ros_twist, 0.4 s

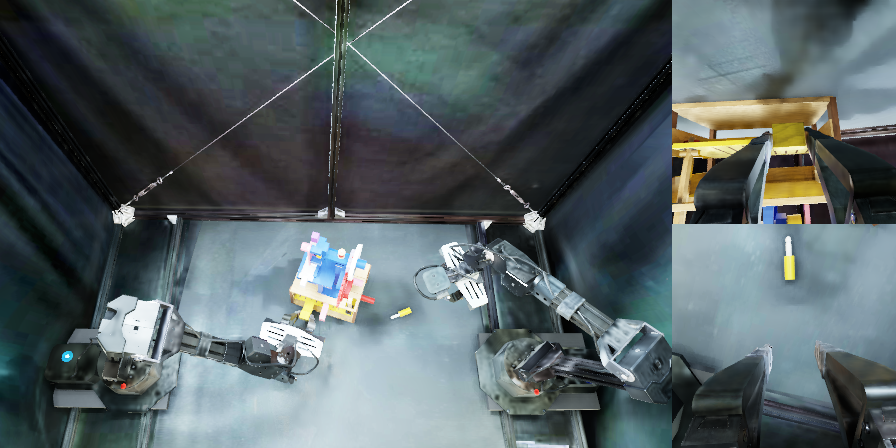R 163 -269 160, -4 27 -96, 93 37 6, 33. L 125 64 49, 67 -22 -71, 31 95 0, 24. Camera -214 21 1231, 45 -3 -89, 0 -100 3

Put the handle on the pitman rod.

right_twist: {linear: {x: -0.007, y: 0.099, z: -0.188}, angular: {x: 0.02, y: 0.01, z: 0.00}}
right_gripper: {position: 0.034}
left_twist: {linear: {x: 0.000, y: 0.000, z: 0.000}, angular: {x: 0.00, y: 0.00, z: 0.00}}
left_gripper: {position: 0.013}
